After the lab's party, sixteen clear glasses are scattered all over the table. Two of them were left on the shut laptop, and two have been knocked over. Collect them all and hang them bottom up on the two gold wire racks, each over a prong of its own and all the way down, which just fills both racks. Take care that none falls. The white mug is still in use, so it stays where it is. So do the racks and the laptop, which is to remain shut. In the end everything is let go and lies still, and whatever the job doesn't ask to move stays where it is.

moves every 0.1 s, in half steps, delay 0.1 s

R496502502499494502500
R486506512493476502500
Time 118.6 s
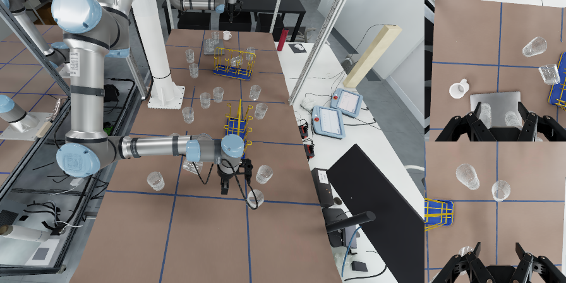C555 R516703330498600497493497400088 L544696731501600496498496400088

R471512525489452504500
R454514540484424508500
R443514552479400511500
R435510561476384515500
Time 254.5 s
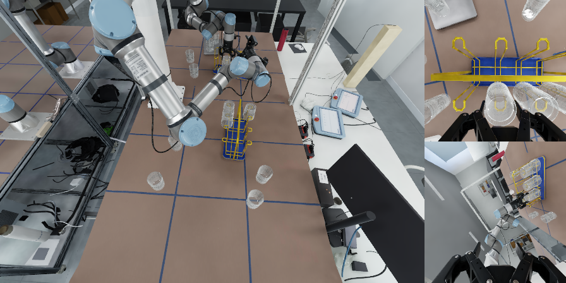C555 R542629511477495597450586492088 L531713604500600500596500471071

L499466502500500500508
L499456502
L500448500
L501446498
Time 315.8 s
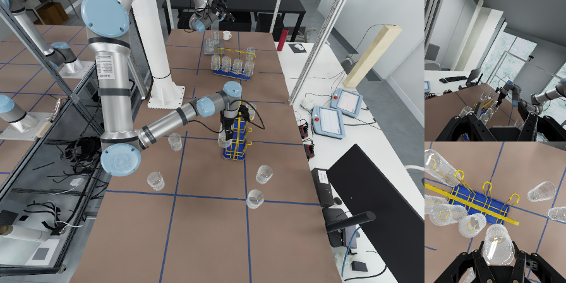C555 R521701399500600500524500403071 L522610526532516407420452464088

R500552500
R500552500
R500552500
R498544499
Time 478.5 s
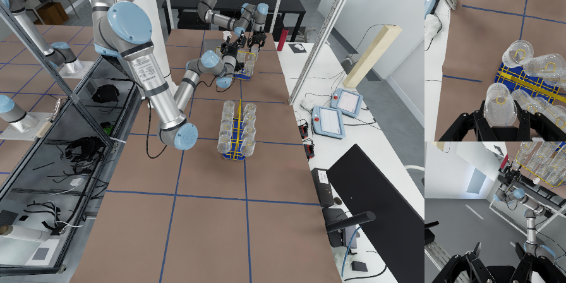C555 R534619519523465591422550539088 L590705624500600500400500491071

L495556504
L495548504
L496536502
L496528502
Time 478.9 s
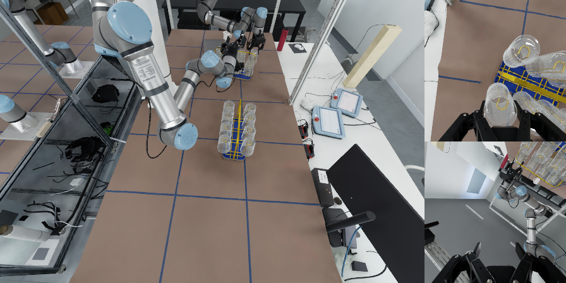C555 R534619519523465591422550539088 L590711624500600500400500491071

L496520502
L496514502
L496512502500500500514
L495510504500500500509
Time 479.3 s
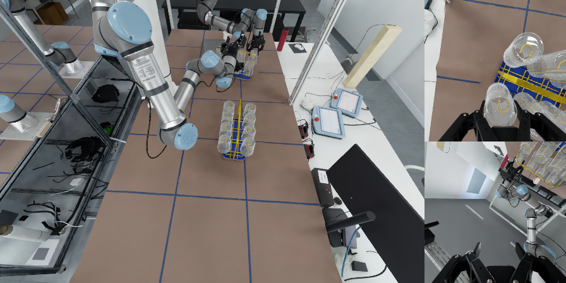C555 R534619519523465591422550539088 L590713624500600500400500491071

L496496502500500500509
L496482502500500500509
L499466502500502500509
L499456502
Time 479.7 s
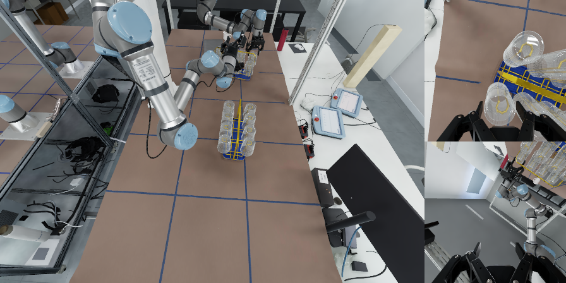C555 R534619519523465591422550539088 L589714624500600500400500491082

L502448501
L502446501
L503444500
L502442497
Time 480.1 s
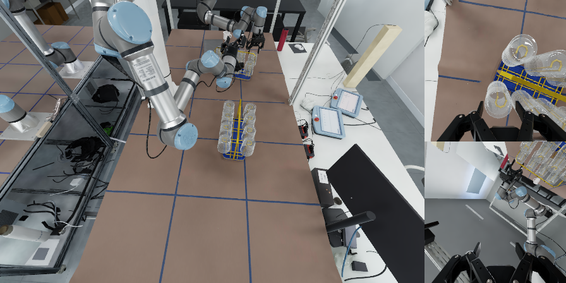C555 R534619519523465591422550539088 L589709625500600501400500491080

L502442497
L502442497
L502454497
L502464497
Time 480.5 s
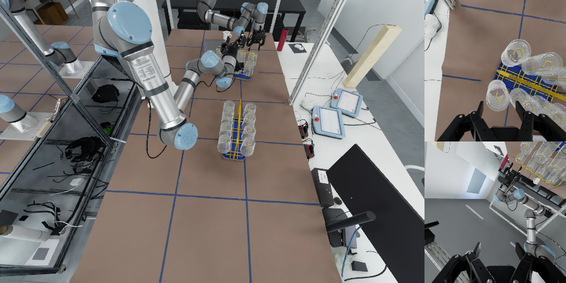C555 R534619519523465591422550539088 L589703625500600501400500491080

L502476497
L502484497
L502488497
L502490497
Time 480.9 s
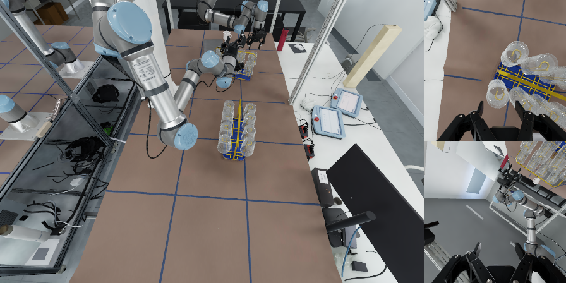C555 R534619519523465591422550539088 L589700625500600501400500491080

L502492497
L502494497
L501496498
hold
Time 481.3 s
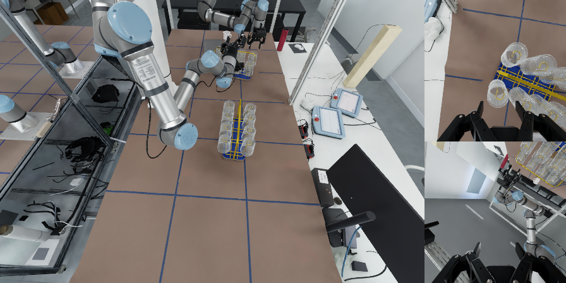C555 R534619519523465591422550539088 L589699625500600500400500491080

hold
hold
hold
hold
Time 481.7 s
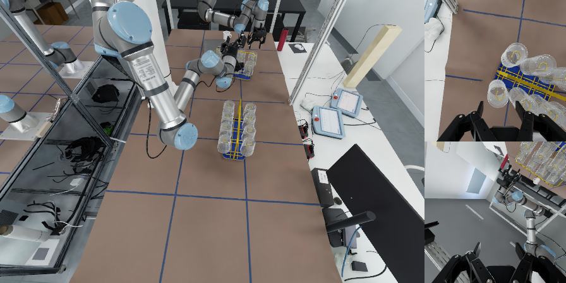C555 R534619519523465591422550539088 L589699625500600500400500492080

hold
hold
hold
hold
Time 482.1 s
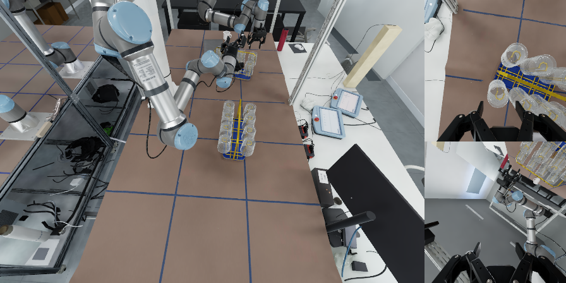C555 R534619519523465591422550539088 L589699625500600500400500492080

hold
hold
hold
hold
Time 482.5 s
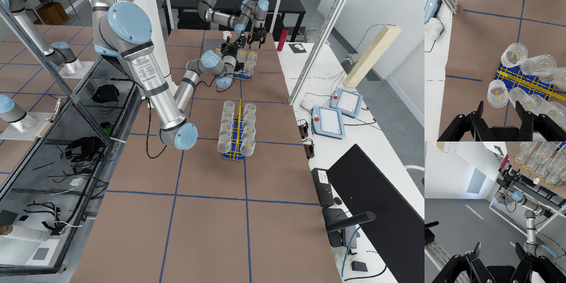C555 R534619519523465591422550539088 L589699625500600500400500492080

done
